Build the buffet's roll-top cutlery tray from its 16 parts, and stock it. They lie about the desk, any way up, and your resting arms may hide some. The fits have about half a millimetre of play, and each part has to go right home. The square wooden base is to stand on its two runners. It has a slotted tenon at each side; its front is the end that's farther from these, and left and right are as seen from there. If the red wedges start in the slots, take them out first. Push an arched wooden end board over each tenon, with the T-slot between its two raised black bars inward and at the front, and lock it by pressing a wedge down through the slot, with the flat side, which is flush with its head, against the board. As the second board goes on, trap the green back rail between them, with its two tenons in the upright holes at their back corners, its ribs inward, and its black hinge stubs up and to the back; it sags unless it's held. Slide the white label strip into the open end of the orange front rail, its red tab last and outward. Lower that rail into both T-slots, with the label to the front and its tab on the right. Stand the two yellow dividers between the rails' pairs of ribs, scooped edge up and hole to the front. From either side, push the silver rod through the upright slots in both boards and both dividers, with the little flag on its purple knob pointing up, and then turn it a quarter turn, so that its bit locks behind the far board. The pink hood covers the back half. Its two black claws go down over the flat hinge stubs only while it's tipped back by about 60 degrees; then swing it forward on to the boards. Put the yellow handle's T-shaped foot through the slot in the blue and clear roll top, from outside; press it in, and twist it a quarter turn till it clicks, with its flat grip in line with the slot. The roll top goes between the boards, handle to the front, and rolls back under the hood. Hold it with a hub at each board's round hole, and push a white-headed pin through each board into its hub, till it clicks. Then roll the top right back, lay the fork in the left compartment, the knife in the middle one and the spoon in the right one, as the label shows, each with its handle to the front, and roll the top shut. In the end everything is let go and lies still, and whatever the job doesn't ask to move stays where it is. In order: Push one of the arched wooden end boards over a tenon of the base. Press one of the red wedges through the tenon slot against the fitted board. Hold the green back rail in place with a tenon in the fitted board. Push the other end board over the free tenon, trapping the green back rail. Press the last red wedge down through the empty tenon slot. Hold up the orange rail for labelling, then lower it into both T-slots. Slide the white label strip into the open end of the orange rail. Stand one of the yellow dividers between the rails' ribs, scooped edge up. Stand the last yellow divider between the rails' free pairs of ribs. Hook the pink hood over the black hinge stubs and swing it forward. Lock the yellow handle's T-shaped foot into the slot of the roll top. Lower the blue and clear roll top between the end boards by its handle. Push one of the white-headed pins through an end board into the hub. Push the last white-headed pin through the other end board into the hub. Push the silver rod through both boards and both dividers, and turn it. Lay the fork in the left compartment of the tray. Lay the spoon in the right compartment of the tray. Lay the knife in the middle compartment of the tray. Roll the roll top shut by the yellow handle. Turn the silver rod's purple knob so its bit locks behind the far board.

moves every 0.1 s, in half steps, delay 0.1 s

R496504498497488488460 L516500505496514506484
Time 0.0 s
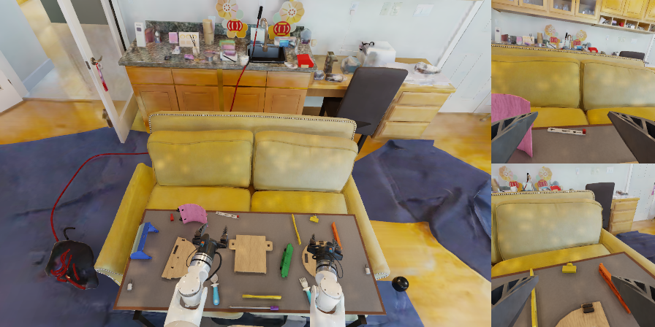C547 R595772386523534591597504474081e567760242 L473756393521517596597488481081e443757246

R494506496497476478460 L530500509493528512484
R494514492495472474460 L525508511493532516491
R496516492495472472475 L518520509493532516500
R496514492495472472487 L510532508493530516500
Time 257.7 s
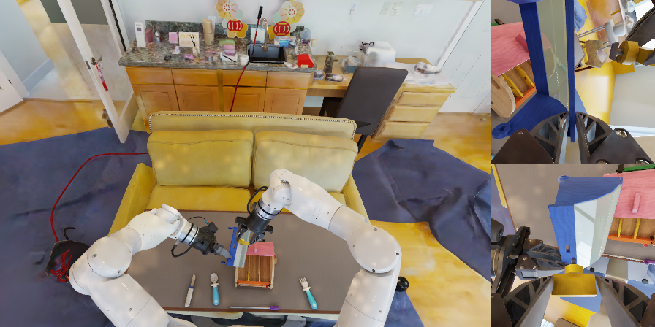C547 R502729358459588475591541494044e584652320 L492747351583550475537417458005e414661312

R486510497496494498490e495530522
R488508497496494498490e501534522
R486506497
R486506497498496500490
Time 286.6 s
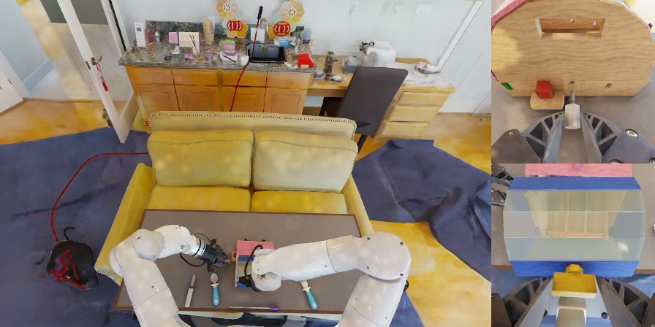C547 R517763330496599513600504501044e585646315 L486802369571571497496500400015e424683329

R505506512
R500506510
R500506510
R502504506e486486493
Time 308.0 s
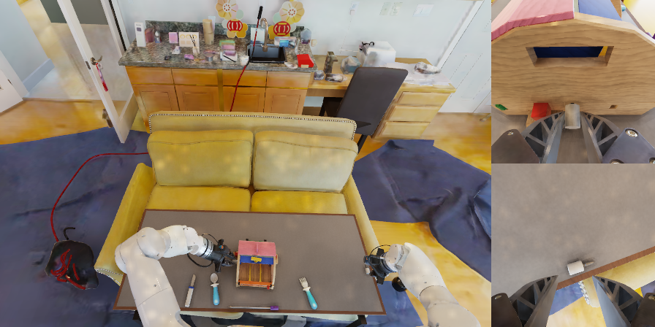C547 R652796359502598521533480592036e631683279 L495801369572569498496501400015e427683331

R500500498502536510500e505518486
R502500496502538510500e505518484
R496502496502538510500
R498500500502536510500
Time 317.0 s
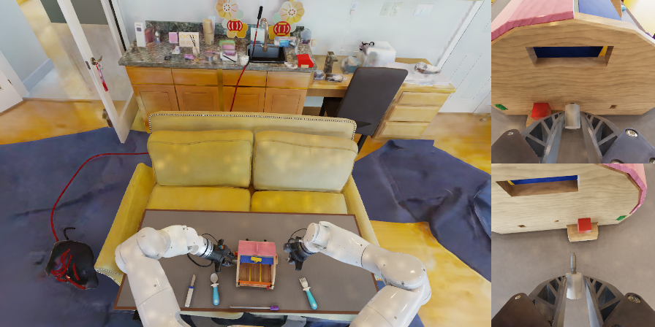C547 R558796369474596505514498599015e614681312 L495801369572569498496501400015e427683331

R478518491498494500490e492520510
R480514493498496500490
R484512493498494500490
R486512495
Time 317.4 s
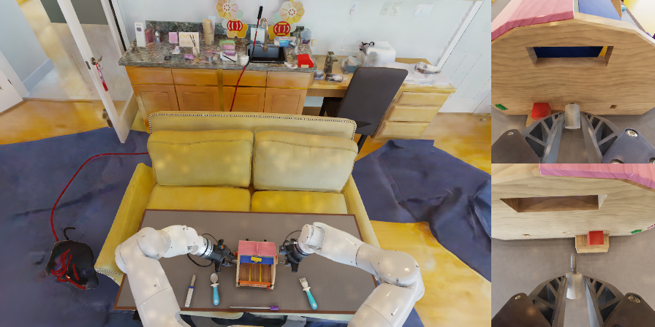C547 R554799367474597503509499600015e612683314 L495801369572569498496501400015e427683331

R488512495500496500490
R486510495
R486510495498496500490
R490508494
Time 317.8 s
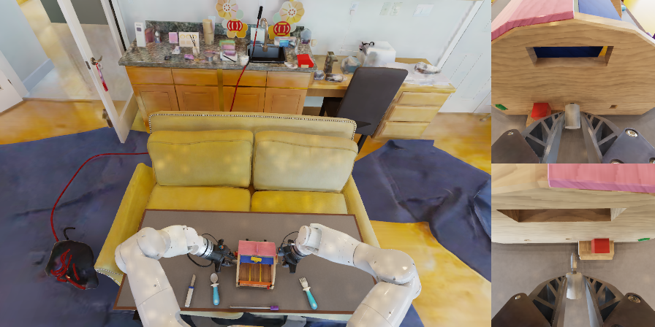C547 R552801367474597502506499600015e611684316 L495801369572569498496501400015e427683331

R496504496
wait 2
R496502496
R492502496500502502490
R488502497
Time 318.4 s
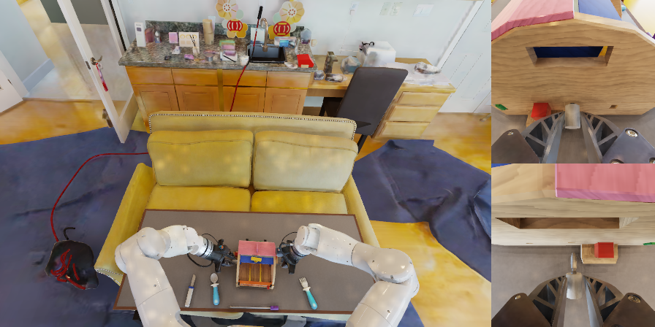C547 R551802366474597502506500600015e610684316 L495801369572569498496501400015e427683331

R490502496502504502490
R492500498
R494500496
R492500498
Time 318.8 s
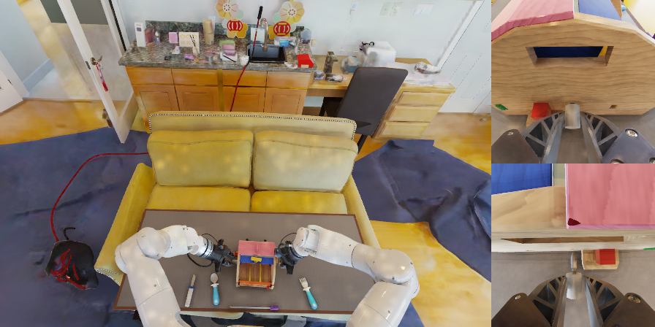C547 R549802366473596503508499600015e611685316 L495801369572569498496501400015e427683331

R492502498
R490502500
R490500500
R490500500
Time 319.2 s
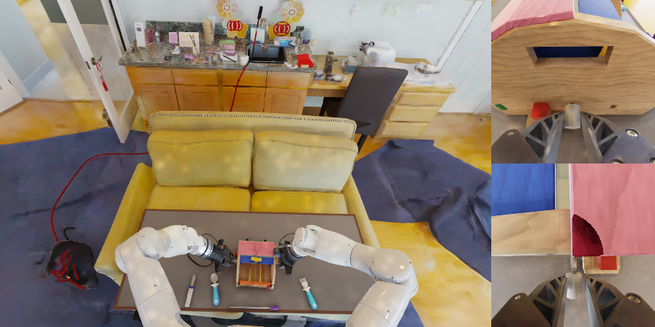C547 R548802366473596503508499600015e610685317 L495801369572569498496501400015e427683331

R488500501
R488500501
R486500501
R486500501
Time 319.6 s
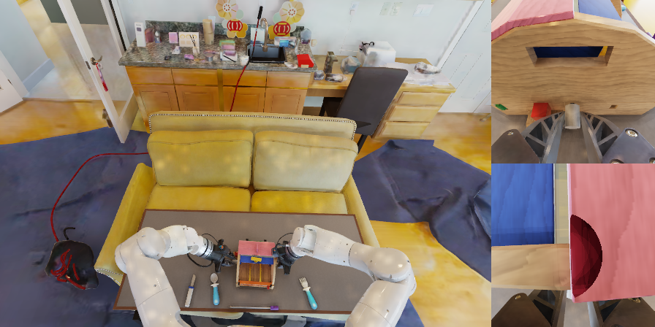C547 R546802366473596503508499600015e609685317 L495801369572569498496501400015e427683331

R486500501
R486500501
R486500501
R486500501
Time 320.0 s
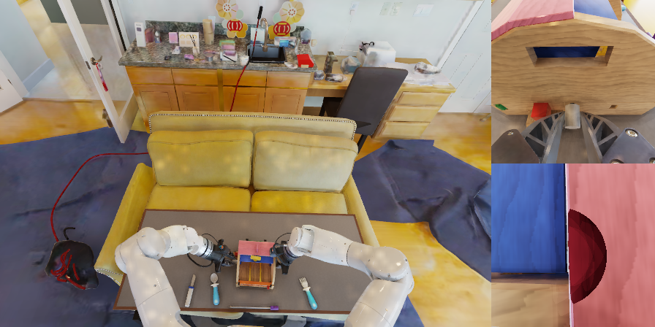C547 R544802366473596503508499600015e608686318 L495801369572569498496501400015e427683331

R486500501
R490500500
R492500500
R492500500
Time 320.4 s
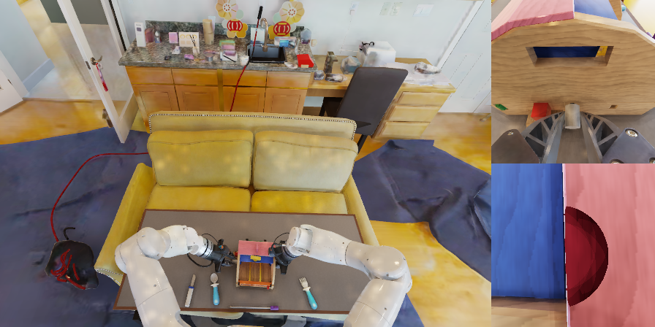C547 R543802366474596503508499600015e607686319 L495801369572569498496501400015e427683331

R492500500
R492500500
R492500500
R492500500
R492500500
R492500500
R492500500
R492500500
R492500500
R492500500
R492500500 L504500500
R490500500 L506500500
R490500500 L508500500
R490500500 L510500500
R490500500 L510500500
R490500500 L508500500
R490500500 L506500500
R490500500 L506500500
R490500500 L506500500
R490500500 L506500500
R490500500 L506500500
R490500500 L506500500
R490500500 L506500500
R490500500 L506500500
R490500500 L506500500
R490500500 L506500500
R490500500 L506500500
R490500500 L506500500
R490500500 L506500500
R494500500 L504500500
R496500500 L500502500
R496500500500498502514
R496500500500498502513
R496500500500498500511
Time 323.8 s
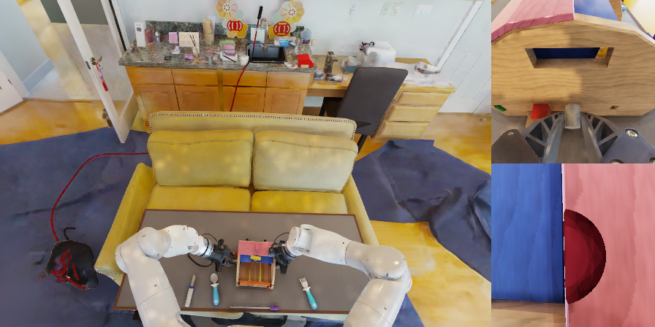C547 R542802366473596503508499600021e607686319 L495801369572569498496501400015e427683331

hold
hold
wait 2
R504488498
R508476498
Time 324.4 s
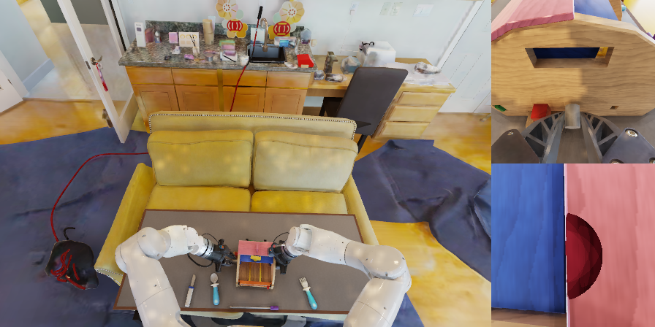C547 R542802366473596502507499600027e607685319 L495801369572569498496501400015e427683331

R514452501
R518438501
R515460475502500510508
R511492443501498520508
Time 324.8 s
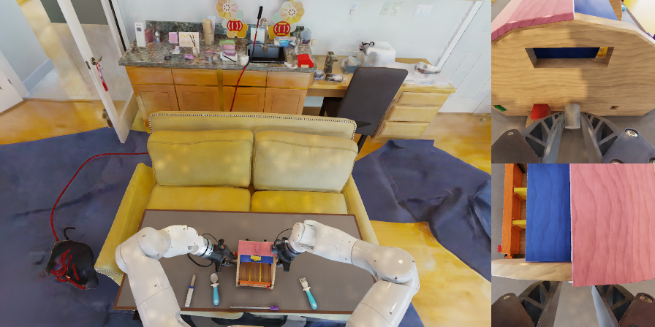C547 R544793366472596503507499600029e611682315 L495801369572569498496501400015e427683331

R513512423499498522500
R511508427501498522500e559532423
R509506434501498520500e549530428
R505508432499498520500
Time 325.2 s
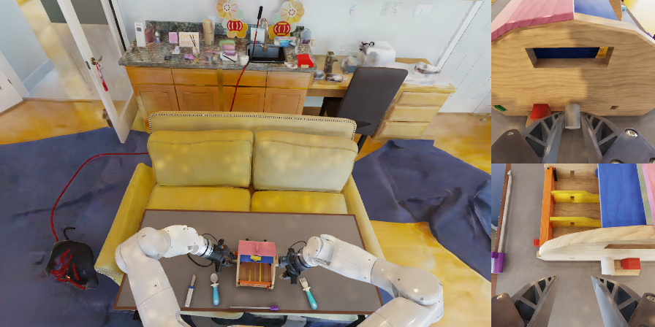C547 R547793352458591503505499600034e622685301 L495801369572569498496501400015e427683331

R507508428499498522500
R509510430499498520500
R509512430499498520500
R505510432499498520500
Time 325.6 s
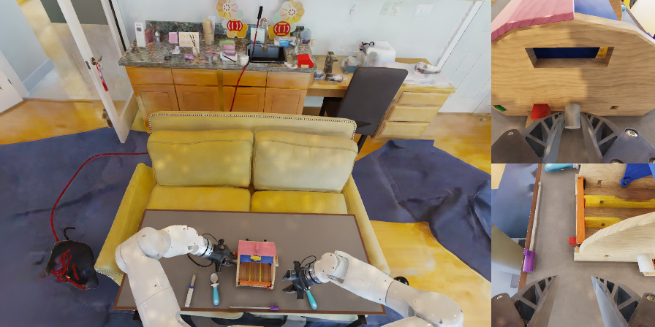C547 R549795339445583503503499600035e629689286 L495801369572569498496501400015e427683331

R507510438497500516500
R504506456499500512500
R497510468500500510500
R493514472498500508500
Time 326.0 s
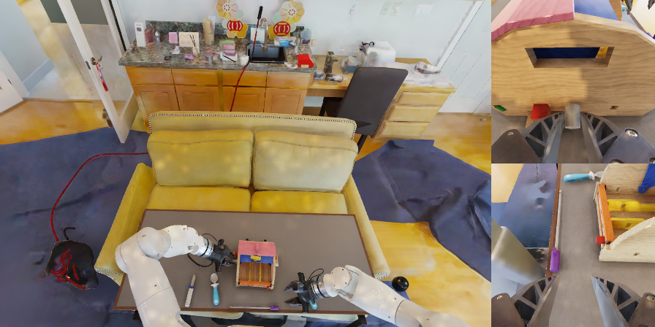C547 R550796329436577502503499600035e632692276 L495801369572569498496501400015e427683331

R493516476
R495514482500500504500
R493510484
R495510486500500504500
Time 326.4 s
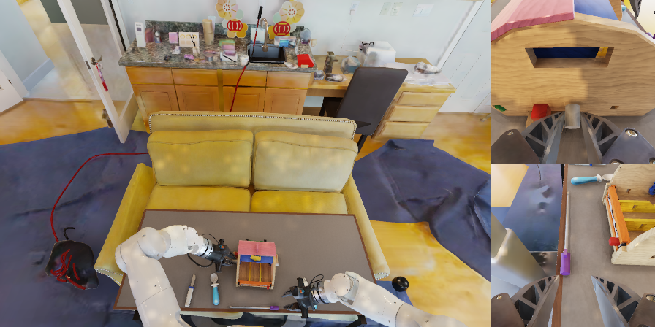C547 R548799325433575502502500600035e632693275 L495801369572569498496501400015e427683331

R495508486
R497510486498500502500
R495506488
R498504494e502508492
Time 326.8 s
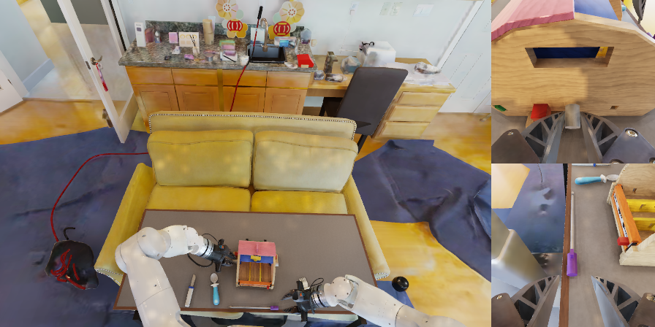C547 R547800322432573501501500600035e632694274 L495801369572569498496501400015e427683331

Re502508492
hold
hold
hold
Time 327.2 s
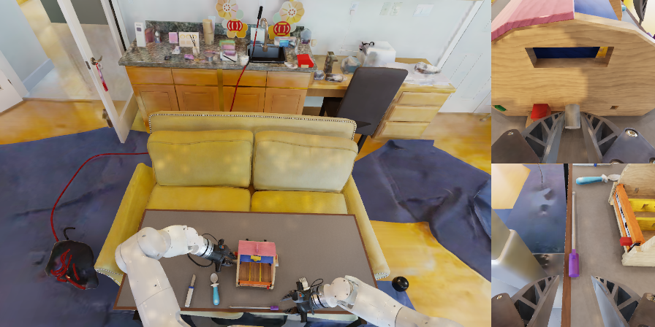C547 R547801322432573501501500600035e632695275 L495801369572569498496501400015e427683331

R486518499
R470534501
R466536498
R470532495
R478524495
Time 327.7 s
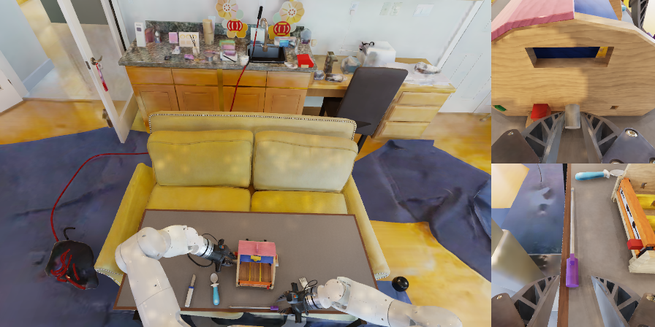C547 R542806323432573501502500600035e631696282 L495801369572569498496501400015e427683331

R486516497
R492510498
R494506500
R496502500500500502465
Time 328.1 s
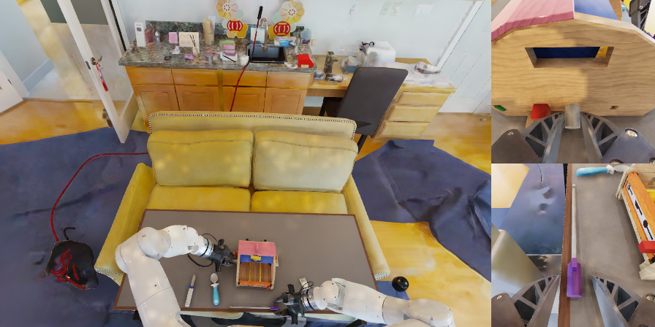C547 R539810322432573501501500600035e629697286 L495801369572569498496501400015e427683331

R498500500500500502465
R500500500500500502479
R500500500500500500486
R500500500500500500486
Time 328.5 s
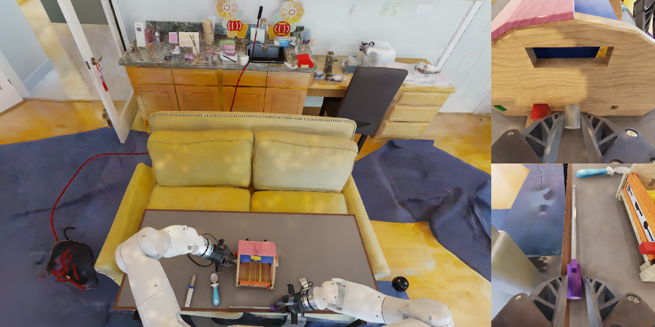C547 R539810322431573501501500600015e629697286 L495801369572569498496501400015e427683331

R500500500500500500486
R500482500
R500464500
R498442502
R496430504
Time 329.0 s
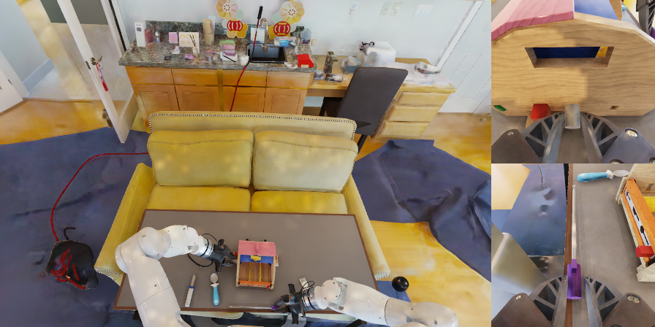C547 R540805321432573500501501600015e630696283 L495801369572569498496501400015e427683331

R494454506
R494482506
hold
hold
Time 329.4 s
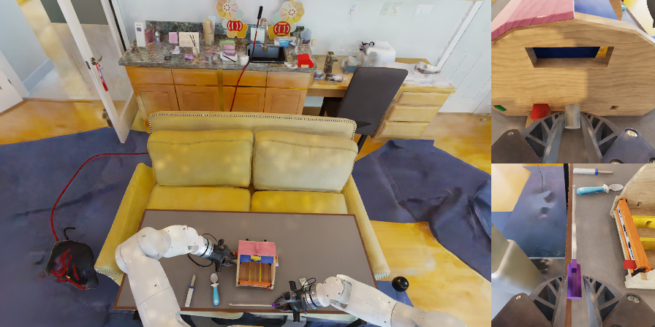C547 R539798322431573501501500600015e632694277 L495801369572569498496501400015e427683331

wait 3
R528490501
R558482503
R550488510
R549486512
R560480507500502500490
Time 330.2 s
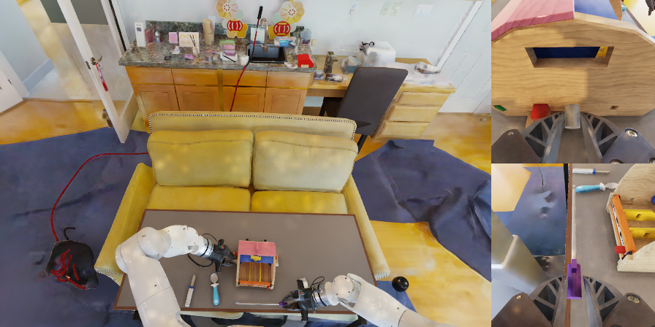C547 R547795322431572500501501600015e633694269 L495801369572569498496501400015e427683331

R573480513
R544488510
R544488510
R558484507
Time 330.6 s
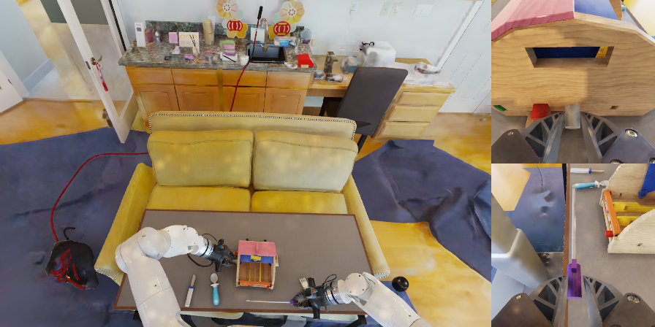C547 R558792323431572501502501600015e633695261 L495801369572569498496501400015e427683331

R575482513502504500490
R548488510
R547490514
R559488515
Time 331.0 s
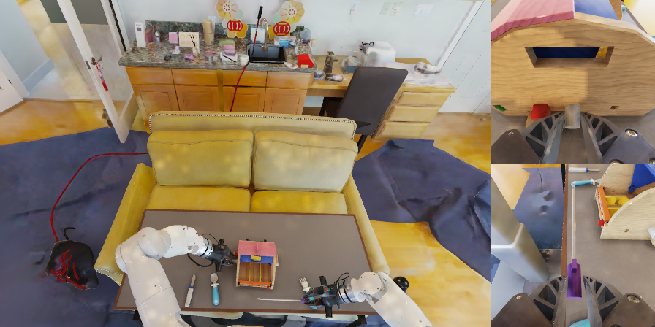C547 R569789324431572502503501600015e632696256 L495801369572569498496501400015e427683331

R575488523
R549492516
R547496518
R557494521
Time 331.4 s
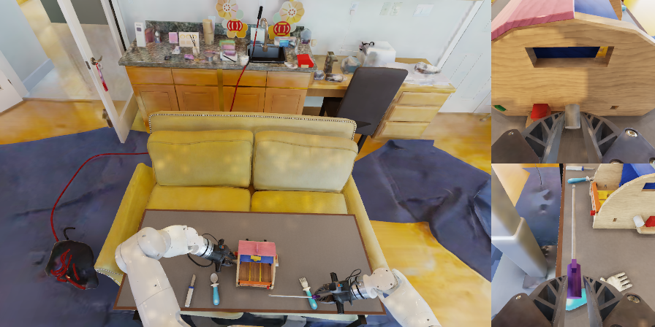C547 R580786327431572502503500600015e632696257 L495801369572569498496501400015e427683331

R571494531
R545498520
R545500522500504500490
R557500527
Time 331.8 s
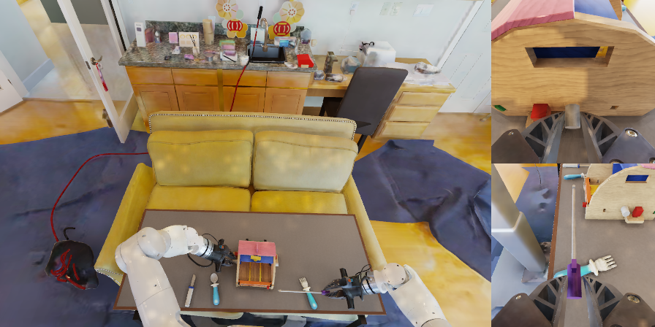C547 R591785332430572502504500600015e633695261 L495801369572569498496501400015e427683331

R571504531
R547506516
R545506518
R555506526
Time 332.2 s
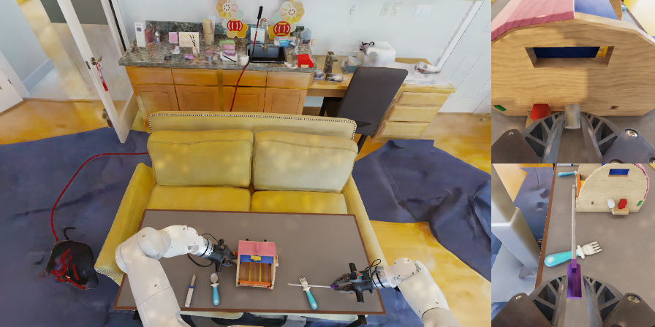C547 R601785337430571503504500600015e633694269 L495801369572569498496501400015e427683331

R570508533e493512556
R547508516e495514530
R515524529
R498540548500502500490
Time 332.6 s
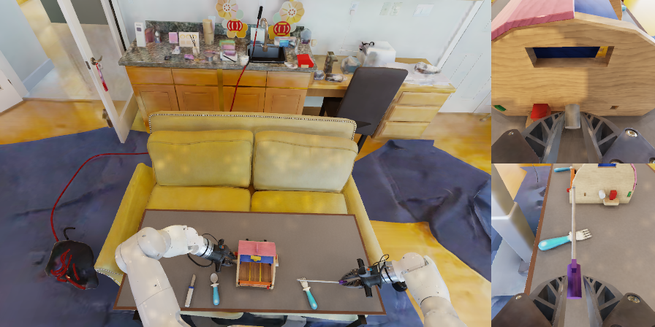C547 R611786342430572503505500600015e632695278 L495801369572569498496501400015e427683331

R500534536
R480532511
R452534506
R436534503
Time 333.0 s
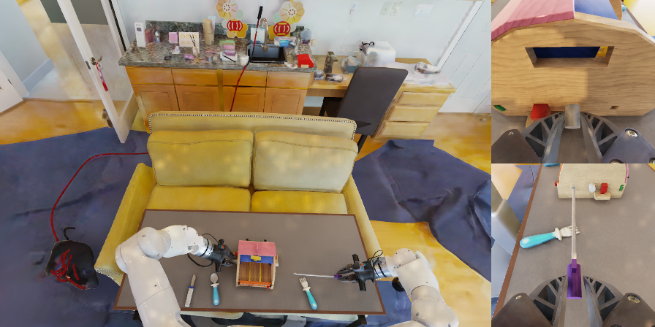C547 R608792349431572505506500600015e630697286 L495801369572569498496501400015e427683331

R456524500
R468524499
R472528501500500500490
R472528497
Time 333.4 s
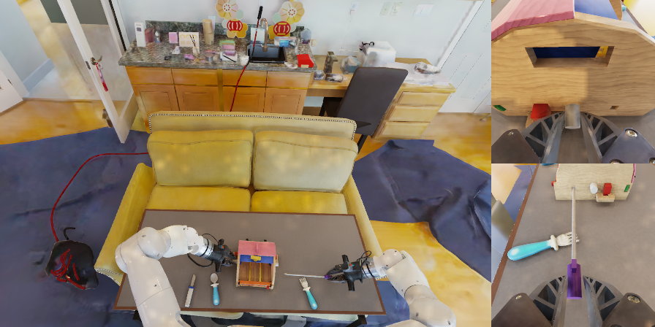C547 R599797350430571505506499600015e629697287 L495801369572569498496501400015e427683331

R480524495
R484520497
R486516499
R488514499
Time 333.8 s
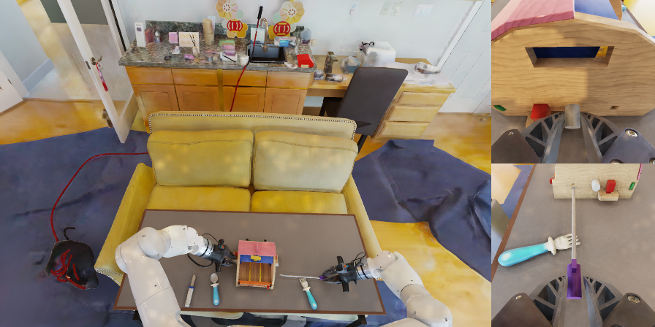C547 R595800350430571505506499600015e629698288 L495801369572569498496501400015e427683331

R488514499
R488516497
R488514497
R492510496
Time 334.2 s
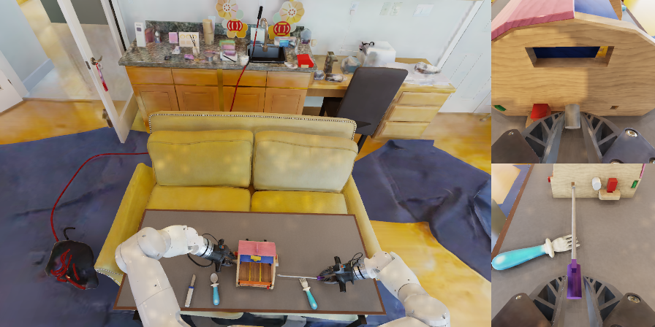C547 R593802351430571505506499600015e628699289 L495801369572569498496501400015e427683331

R496506496
R500506496
R500506498
R500504498
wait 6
R496502498
R490504498498500500490
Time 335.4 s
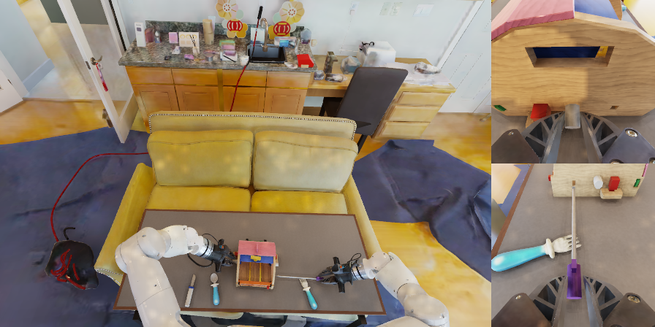C547 R592803351430571504506500600015e628699289 L495801369572569498496501400015e427683331

R486502501
R486502501
R486500501
R488500503
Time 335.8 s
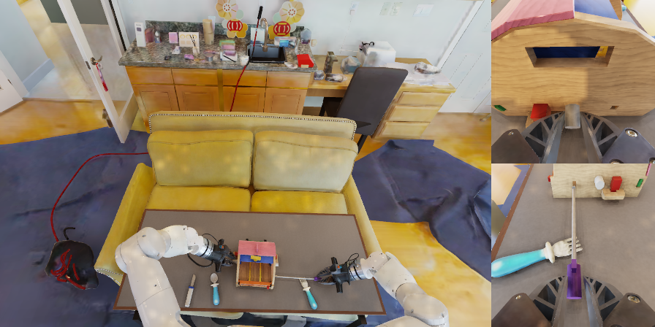C547 R590804350430571504506501600015e628699289 L495801369572569498496501400015e427683331

R488498503
R488498503
R484498503
R486498503
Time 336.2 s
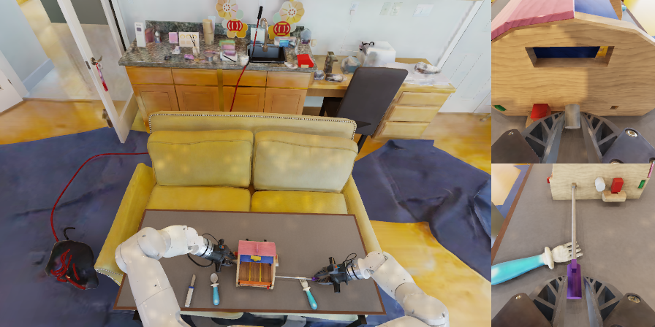C547 R587804351430572504506501600015e628699289 L495801369572569498496501400015e427683331

R476498501
R468498501
R470498501
R476498501
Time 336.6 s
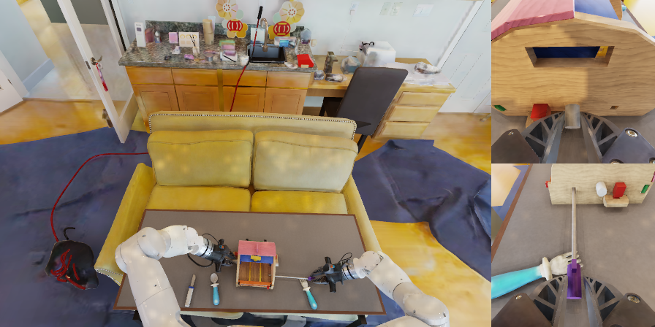C547 R582804351430572504506501600015e628699289 L495801369572569498496501400015e427683331

R482498501
R484498503
R484498503
R484498503
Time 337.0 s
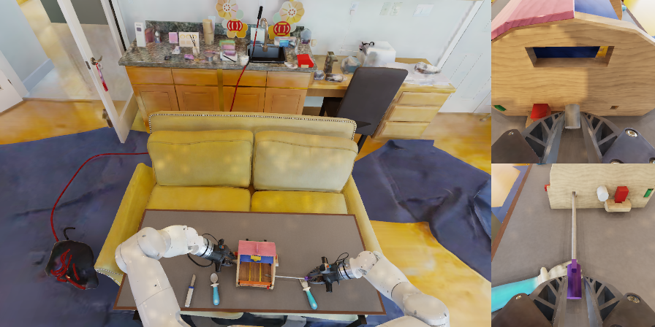C547 R579804351430572504506501600015e628699289 L495801369572569498496501400015e427683331

R484496503
R488496501
R492498500
R498498500
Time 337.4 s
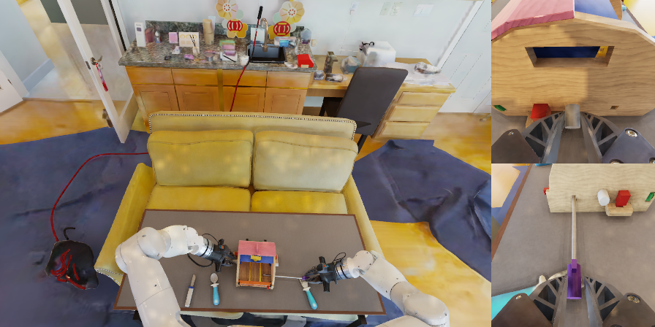C547 R576804351430572504506501600015e628699290 L495801369572569498496501400015e427683331

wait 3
R494498502
R488498503
R482498503
R480498503
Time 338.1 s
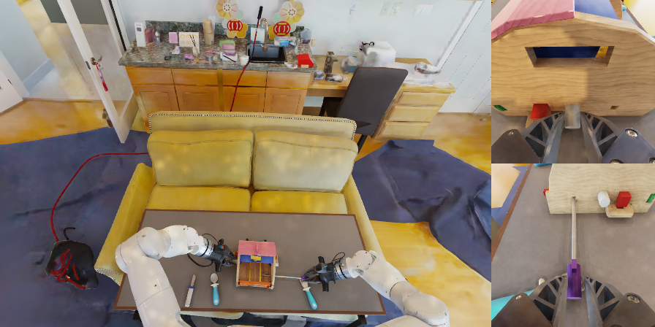C547 R575804351430572504506501600015e628699290 L495801369572569498496501400015e427683331

R482498503
R482498503
R472498503
R462498504
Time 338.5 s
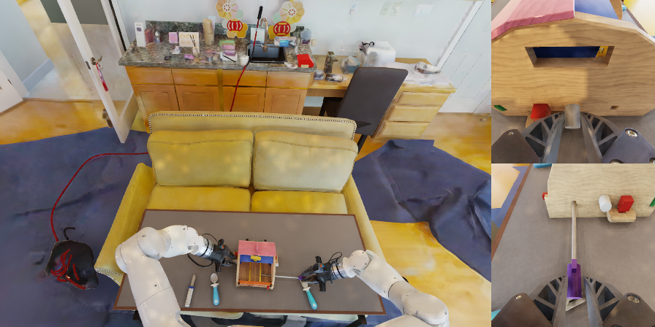C547 R572804352430572504506501600015e628698290 L495801369572569498496501400015e427683331

R456498504
R458498504
R466496504
R474496503
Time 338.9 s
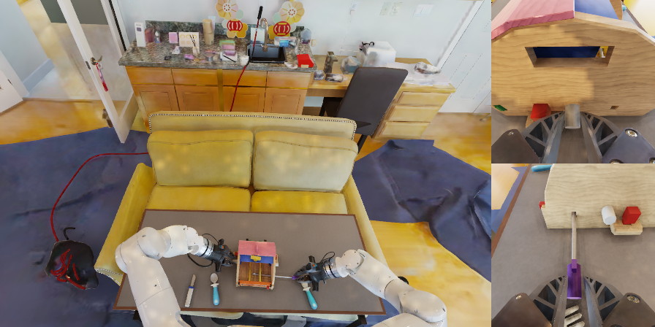C547 R564804352430572504506501600015e627699292 L495801369572569498496501400015e427683331

R476498505
R476498503
R466498504
R456498504
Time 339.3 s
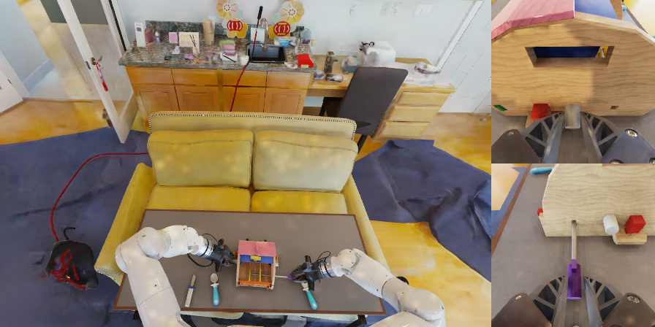C547 R560804352430572504506501600015e627699293 L495801369572569498496501400015e427683331

R448498504
R454498504
R470498503e498510502
R478498501e500510498
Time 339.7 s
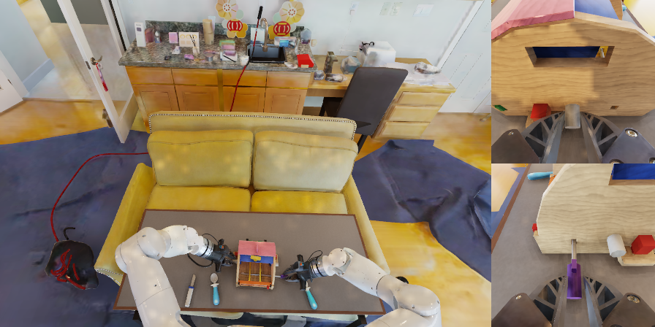C547 R551804353430572504506501600015e625699296 L495801369572569498496501400015e427683331

R482498501
R480500503
R478500503
R484498503
